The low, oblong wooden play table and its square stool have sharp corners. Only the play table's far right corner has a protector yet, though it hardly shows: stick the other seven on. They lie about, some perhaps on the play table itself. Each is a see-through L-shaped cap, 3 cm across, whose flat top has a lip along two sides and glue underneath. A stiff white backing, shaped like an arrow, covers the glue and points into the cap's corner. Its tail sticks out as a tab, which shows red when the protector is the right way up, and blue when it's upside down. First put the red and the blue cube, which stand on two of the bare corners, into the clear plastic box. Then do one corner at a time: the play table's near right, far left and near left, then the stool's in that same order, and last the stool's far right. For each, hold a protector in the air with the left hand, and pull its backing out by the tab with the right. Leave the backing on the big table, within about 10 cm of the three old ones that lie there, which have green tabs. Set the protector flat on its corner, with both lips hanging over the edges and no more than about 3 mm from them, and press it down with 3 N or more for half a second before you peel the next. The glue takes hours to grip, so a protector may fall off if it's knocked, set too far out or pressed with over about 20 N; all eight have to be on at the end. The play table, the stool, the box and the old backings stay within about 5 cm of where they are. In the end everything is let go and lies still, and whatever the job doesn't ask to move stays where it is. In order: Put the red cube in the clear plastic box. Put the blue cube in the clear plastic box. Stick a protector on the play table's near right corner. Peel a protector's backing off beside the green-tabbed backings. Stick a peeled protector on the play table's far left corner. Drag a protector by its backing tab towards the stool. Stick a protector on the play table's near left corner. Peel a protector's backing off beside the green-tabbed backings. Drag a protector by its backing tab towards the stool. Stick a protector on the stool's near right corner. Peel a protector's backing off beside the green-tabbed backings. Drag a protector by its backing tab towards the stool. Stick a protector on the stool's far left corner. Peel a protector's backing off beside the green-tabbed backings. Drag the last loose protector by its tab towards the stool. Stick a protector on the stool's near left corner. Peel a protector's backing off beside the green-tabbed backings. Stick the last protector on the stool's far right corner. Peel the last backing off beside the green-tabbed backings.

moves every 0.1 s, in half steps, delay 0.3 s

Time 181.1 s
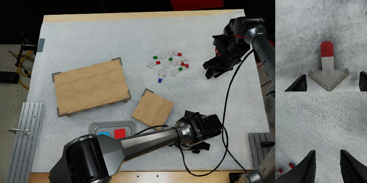C569 R563693338469592477587537532029 L535705280502600500596499473060

L492504498
L494504499
L496502500
hold
hold
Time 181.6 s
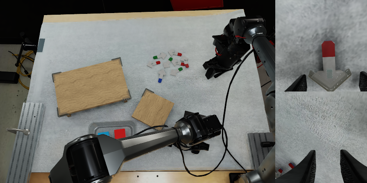C569 R563693338469592477587537532029 L534706279501600500596499473060

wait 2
R484494504507490509500 L500500500501500498460
R468488507511482516500 L499500502501500498460
R455484509516476524500 L499500502501500498460
R449482512518472525500 L502498501500500500460
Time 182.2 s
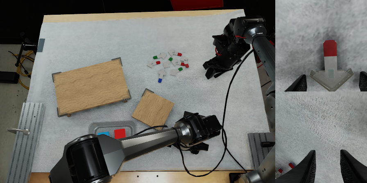C569 R563692338469592477587537532029 L534706279500600500596500473053

R445482514520472526500 L502496501500498500460
R447482515521472527500 L502496501500498500460
R451482515521474524500 L499466506501502498490
R456482516520476521500 L495436509504506498490
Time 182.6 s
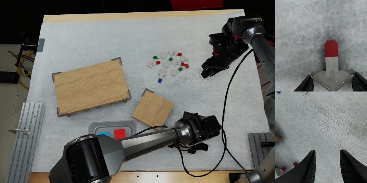C569 R558690339461590479578544544029 L533707279501600500596499473044

R460482516519480518500 L493416512505508496490
R459482515518480520500 L482416534508518491490
R457482514520478521500 L471428553512526488490
R461484514518482517500 L470448554511526490490
